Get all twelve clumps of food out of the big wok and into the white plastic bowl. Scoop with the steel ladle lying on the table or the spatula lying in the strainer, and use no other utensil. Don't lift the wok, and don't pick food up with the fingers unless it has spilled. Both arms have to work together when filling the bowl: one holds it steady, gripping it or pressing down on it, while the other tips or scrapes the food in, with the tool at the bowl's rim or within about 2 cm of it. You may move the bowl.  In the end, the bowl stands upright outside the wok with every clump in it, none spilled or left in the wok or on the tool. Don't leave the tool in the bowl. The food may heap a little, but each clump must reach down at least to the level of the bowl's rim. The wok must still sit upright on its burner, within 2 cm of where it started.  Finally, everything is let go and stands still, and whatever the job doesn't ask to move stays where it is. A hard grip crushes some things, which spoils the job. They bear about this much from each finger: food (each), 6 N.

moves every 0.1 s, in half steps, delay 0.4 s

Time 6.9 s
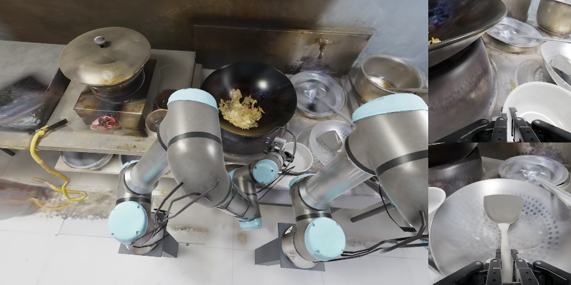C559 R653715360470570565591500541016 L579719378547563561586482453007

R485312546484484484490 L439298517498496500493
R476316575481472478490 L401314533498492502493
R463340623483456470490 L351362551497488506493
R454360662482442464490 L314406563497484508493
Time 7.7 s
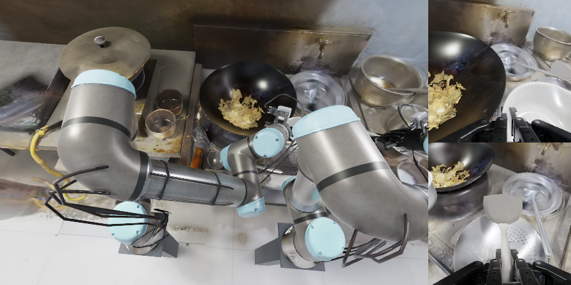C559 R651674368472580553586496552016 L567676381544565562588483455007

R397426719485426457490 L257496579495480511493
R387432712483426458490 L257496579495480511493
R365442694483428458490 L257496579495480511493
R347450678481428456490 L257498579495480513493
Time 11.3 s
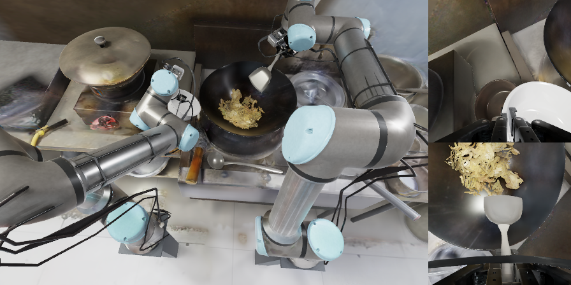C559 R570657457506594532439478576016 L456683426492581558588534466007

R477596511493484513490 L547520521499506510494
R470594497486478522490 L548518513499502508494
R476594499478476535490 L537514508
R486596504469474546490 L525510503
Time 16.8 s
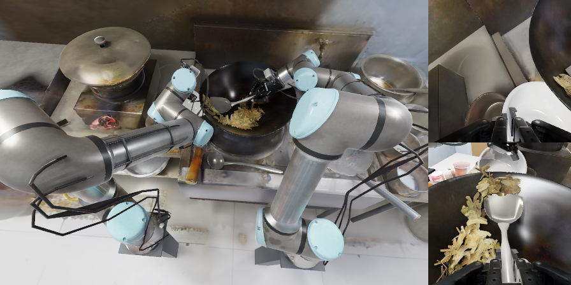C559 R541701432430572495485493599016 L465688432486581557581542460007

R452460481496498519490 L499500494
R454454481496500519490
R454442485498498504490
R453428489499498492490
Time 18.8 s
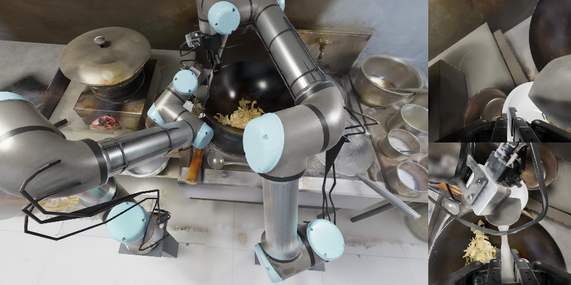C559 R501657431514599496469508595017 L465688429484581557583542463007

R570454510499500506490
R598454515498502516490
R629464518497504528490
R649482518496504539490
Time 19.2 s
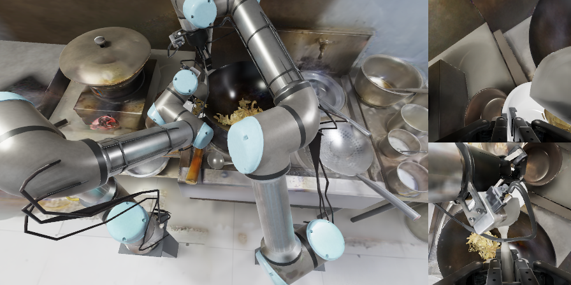C559 R496651431529596500467510594017 L465688429484581557583542463007

R638494515496504541490
R624502512498504538490
R587502506499502528490
R555502504500502518490
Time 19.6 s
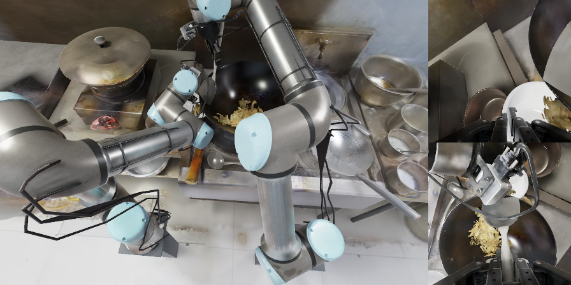C559 R507646433524597499467509594017 L465688429485581557583542463007

R530500501499500510490
R514498500
R508496499
R504496500
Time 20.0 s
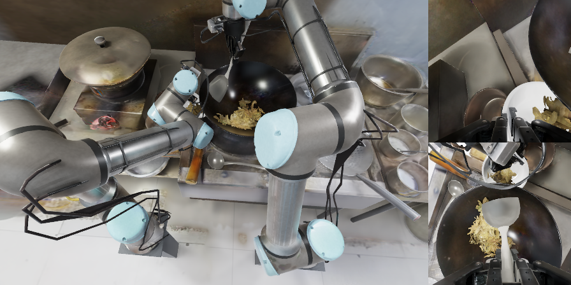C559 R521646435508600497467505594017 L465688429484581557583542463007

R502496498
hold
hold
hold
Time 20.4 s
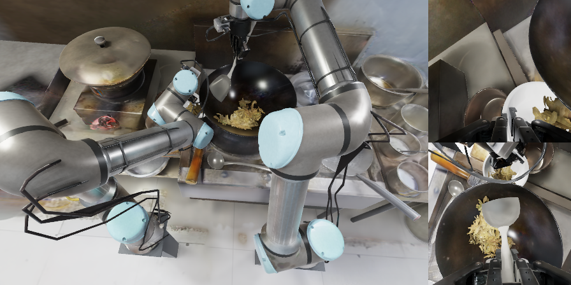C559 R524646435505600497467505594017 L465688429484581557583542463007

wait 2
R523506510504500498490 L501500510500504500494
R548510519508500495490 L500500520500508498494
R595522538515500492490 L499500530498512498494
R637530553521500490490 L498500536498514498494
R674540567527500489490 L498500538498516500494
R700546576531498487490 L498500538500516500494
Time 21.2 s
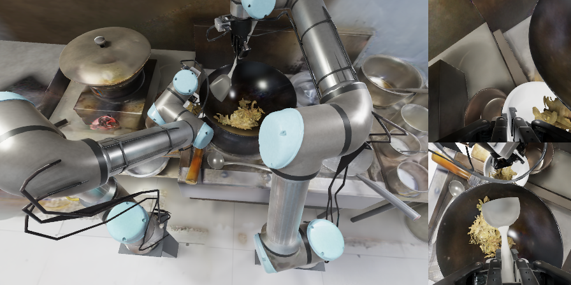C559 R525646435505600497467504594017 L465688430485581557582542462007

R714552581531498487490 L497500530500512500494
R720556582532498484490 L498500520500508500494
R685580572527500487490 L499500512
R650602560521500490490 L499502506
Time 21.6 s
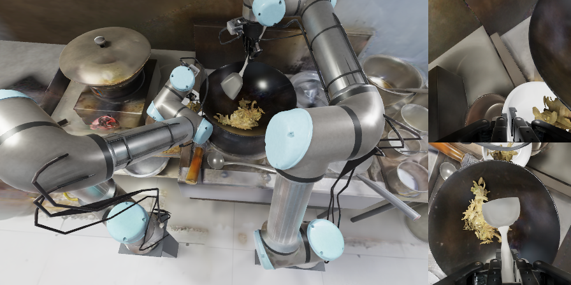C559 R539649440509599505467498594016 L465688433488581557580541457007

R602618545513500492490
R566626535509500493490
R528616521504498496490
R503604510502496498490
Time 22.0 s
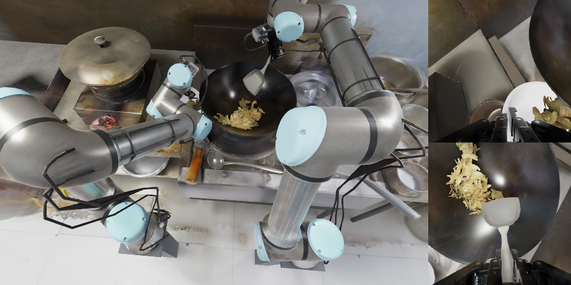C559 R564657450514597518466488593016 L465688436490581557579541454007

R490594503495490513490
R486588498491484525490
R495588507483484542490
R508590515474484553490
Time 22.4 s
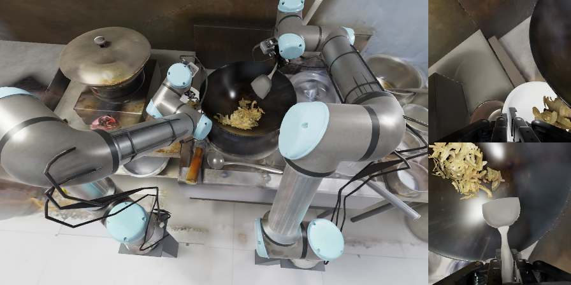C559 R573670455517596522465485592016 L465688437491581557578541454007

R515588523464490556490
R517580528458496557490
R492568517457500545490
R466556504458502535490
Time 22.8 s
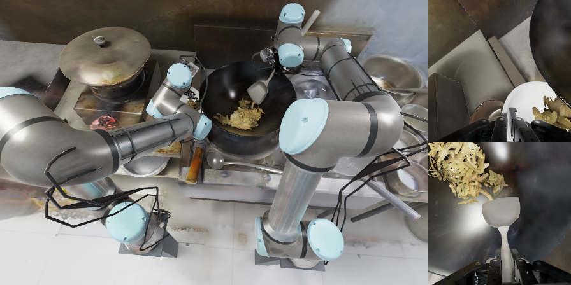C559 R572681455507598520462485591016 L465688437491581557578541454007

R452556485464504534490
R445558472468504536490
R449560457479508543490
R456562447485512546490
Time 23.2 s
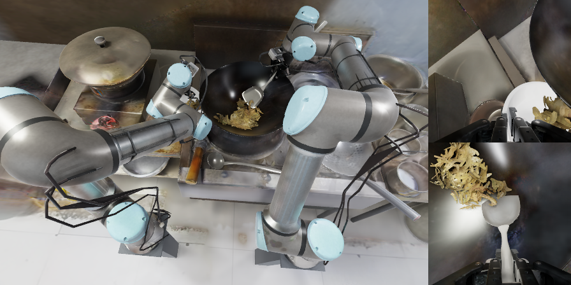C559 R573690457485599504462491592017 L465688437491581557579541454007

R455558439485518546490
R453554435481524544490
R444534434478528539490
R438522432476530535490
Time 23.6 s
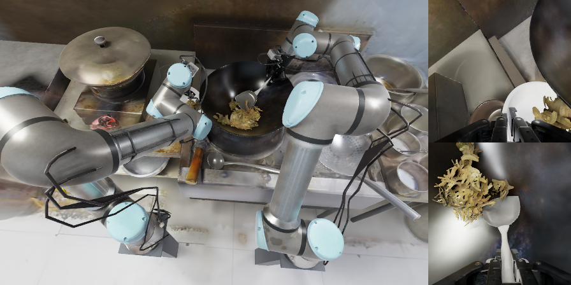C559 R567697455470595491464498593016 L465688437491581557579541454007

R436514431475530531490
R438508432475532529490
R454504449482524522490
R468502465488516515490
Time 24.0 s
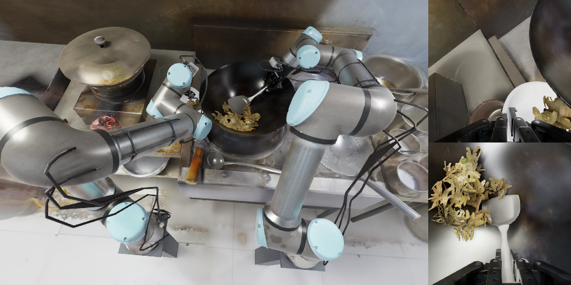C559 R561703447452587488473499596016 L465688437491581557579541454007

R482502482493510509490
R491502491496504504490
R496500496
hold
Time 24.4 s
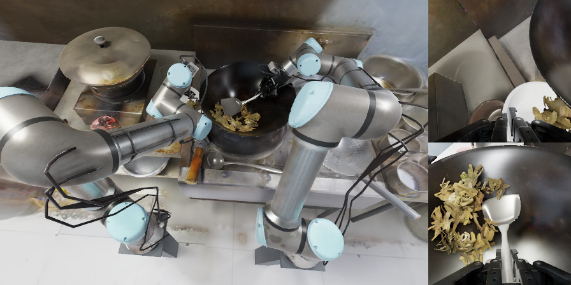C559 R554705439441580486485506599016 L465688437491581557579541454007

hold
hold
hold
R496498486494508501490 L503500490500496500494
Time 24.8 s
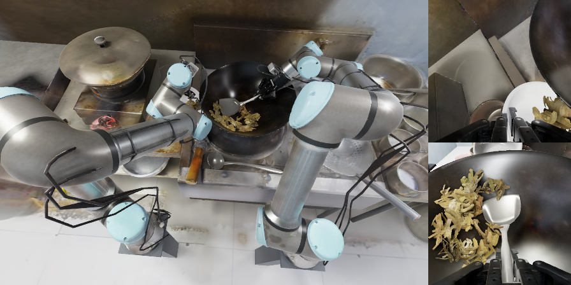C559 R552705438438578486487508599016 L465688437491581557579541454007

R491494475488516501490 L504500479500492498494
R475492460481526508490 L505500469500488498494
R464490452477532513490 L504500463500486498494
R451486457478528521490 L503500472500488500494
R442482466483522524490 L502500480500492500494
R453486479488514519490 L501500488
R466490488493508513490 L499500494
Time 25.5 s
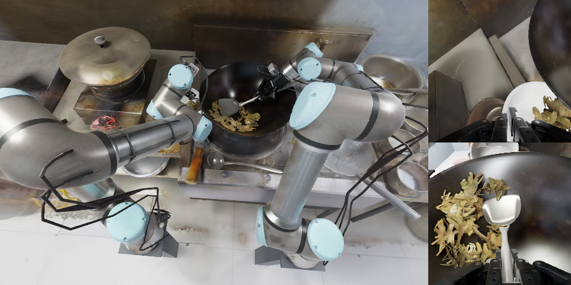C559 R551704435437576486493512599016 L465688435490582557580541456007

R481494494497504508490
R490496497
R494498499
hold
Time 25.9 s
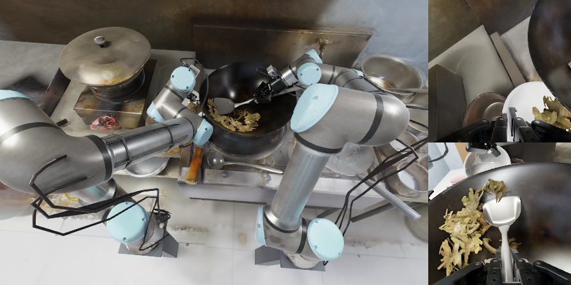C559 R545702431429569487502520598016 L466688432488582557582541459007

hold
hold
hold
R500496500
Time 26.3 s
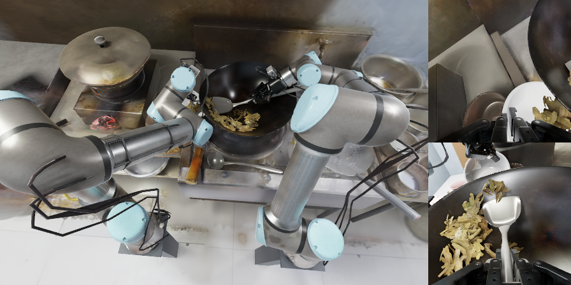C559 R543702430427567487502521598016 L466688432487582556582541459007

R500494500
R484488500499500508490
R468484500500498516490
R454476501500496520490
R446472502502494522490
R448466500504494520490
R452460499504494520490
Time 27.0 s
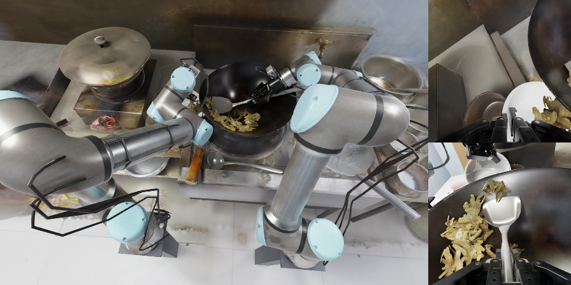C559 R542701430426566487502521598016 L465688432487582556582541459007

R454452499504496514490
R453446497503498508490
R450426500502496484490
R446410502502496462490
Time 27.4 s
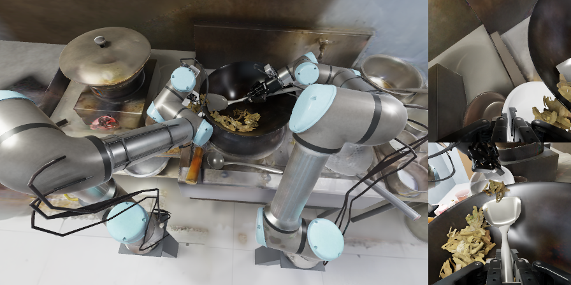C559 R536698430421560486498520598016 L466688432487582556582541459007

R440392505503494437490
R434378507505494421490
R426370508508494411490
R420364507512494404490
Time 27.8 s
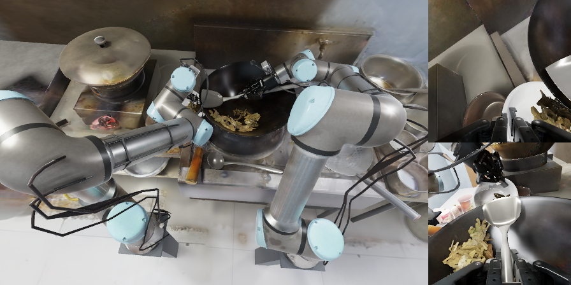C559 R530691429420558485496519598016 L466688432487582556582541459007

R410364504515494402490
R400364501517494401490
R397374499517494403490
R397386497518494405490
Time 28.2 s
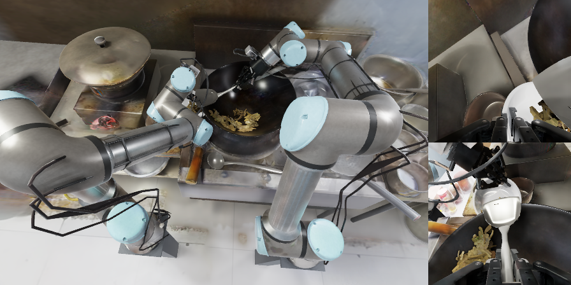C559 R522678429441579483498519598016 L466688432487582556582541459007

R409406496515494418490
R423426494514496430490
R453444497511498451490
R482458500507498469490
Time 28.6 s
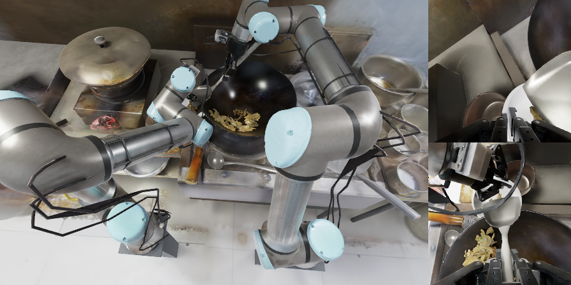C559 R511662429478597487501514599016 L466688432487582556582541459007

R510462503504500483490
R533462506501500494490
R563464509500500504490
R590464514497500512490
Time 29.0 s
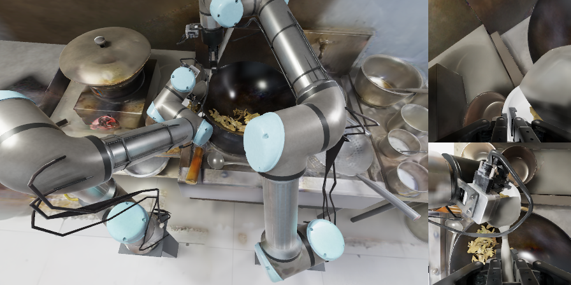C559 R501653429509599492502508600016 L466688432487582556582541459007

R614472515496500521490
R631482518495500527490
R623494517497502527490
R608500516497502525490
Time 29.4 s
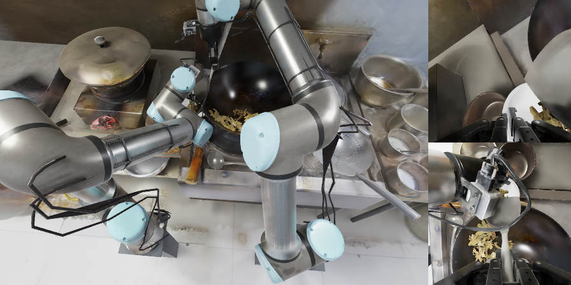C559 R504648429513599493502507600016 L466688432487582556582541459007

R576502512498502516490
R549502507499500510490
R529500505
R516500502
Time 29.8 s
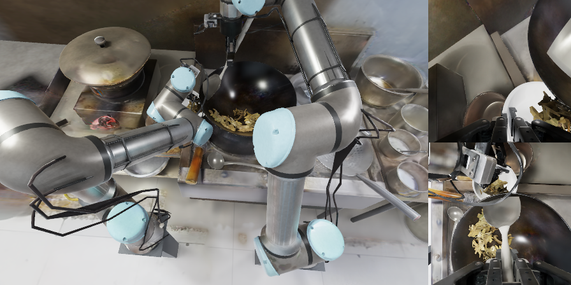C559 R518646431503600491501509600016 L465688432487582556582541459007

R510500503
R506500503
R504500504
hold
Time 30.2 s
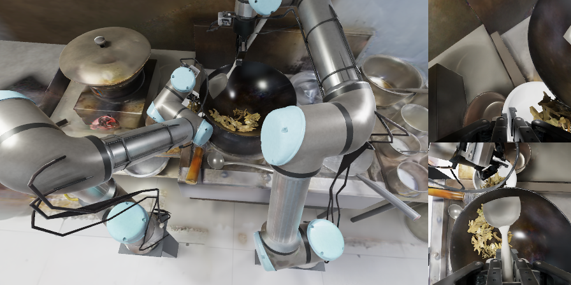C559 R524646432497599490501510600016 L465688432487582556582541459007

hold
hold
hold
hold
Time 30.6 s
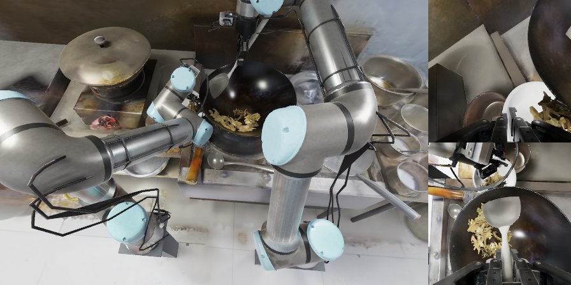C559 R525646432497599490501510600016 L465688432487582556582541459007

R524502495500506496490
R549504491501510492490
R600510481502518484490
R644512472501526476490
R686518467502534468490
R713522462502538464490
R729528461504542459490
R737530462503544457490
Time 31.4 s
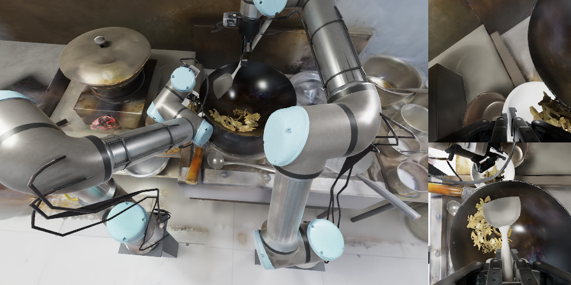C559 R531646431500600491505509599016 L465688432487582556582541459007

R714554466504540463490
R688576471502534468490
R638602479502524478490
R597622483500514486490
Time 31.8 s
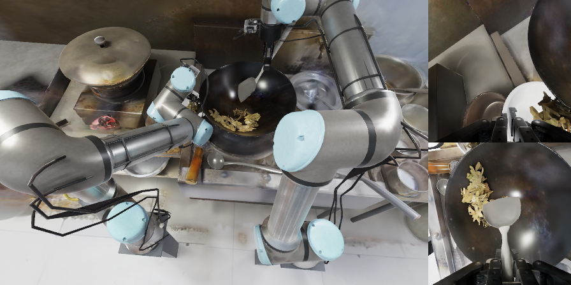C559 R555649427513599491521506598016 L465688432487582556582541459007

R559618489499508492490
R536610494499504494490
R502598500502506502490
R474588505505508509490
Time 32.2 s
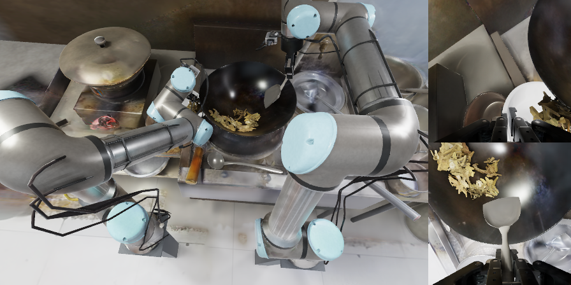C559 R578657424525596490536501593016 L465688432487582556582541459007

R463582512504504520490
R460576519501500528490
R475578527497494543490
R492582535494488553490
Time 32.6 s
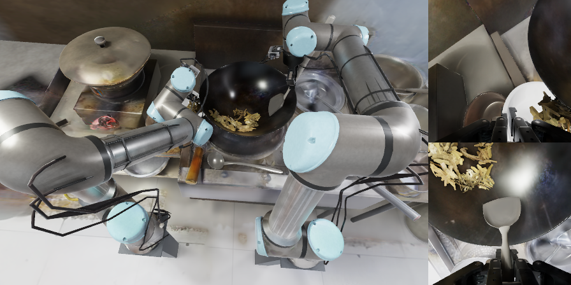C559 R583670424527596489538499592016 L465688432487582556582541459007

R506588536493482563490
R514590537494478569490
R508584533499474566490
R501578530505474562490
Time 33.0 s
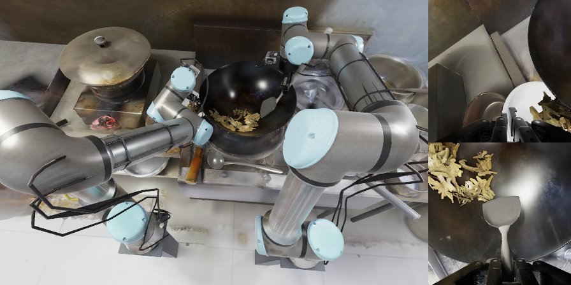C559 R579679426516598490539503592016 L465688432487582556582541459007

R473558527507472545490
R447544528508470531490
R433536528505472526490
R426534526501472524490
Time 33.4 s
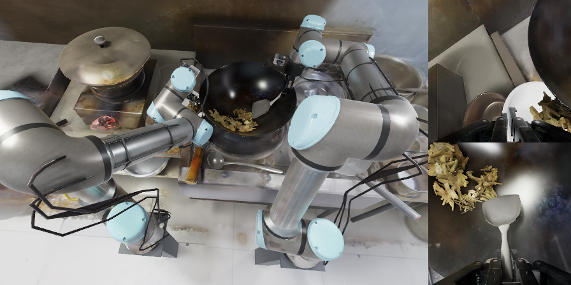C559 R580690430491599488528514595016 L465688432487582556582541459007

R432544526496476537490
R442556523493478549490
R439556513496482555490
R436552503500488556490
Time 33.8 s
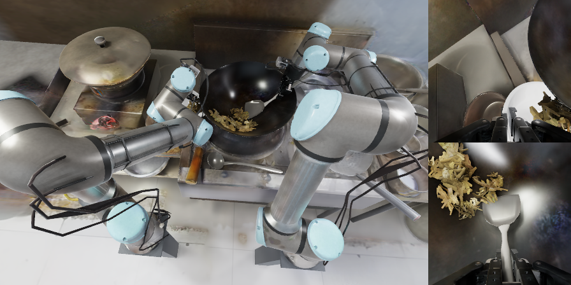C559 R576696434476596488515515598016 L465688432487582556582541459007

R423534492504492552490
R412520484505498546490
R407508478502502540490
R407500474498504538490
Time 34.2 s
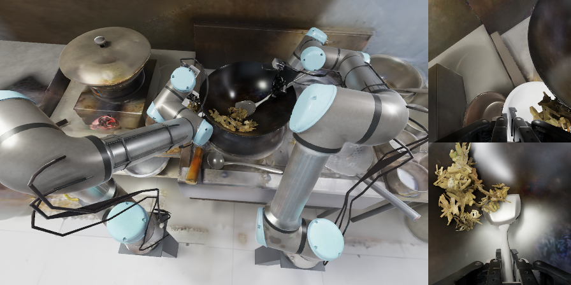C559 R568702436461591484502518598016 L465688432487582556582541459007

R429496480499504528490
R450494485498502520490
R471496489499502512490
R483498494
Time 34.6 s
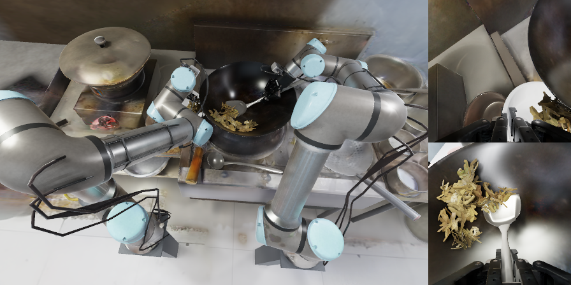C559 R558705435444581484497517599016 L465688432487582556582541459007

R489498495
R494500497
R496500496
hold
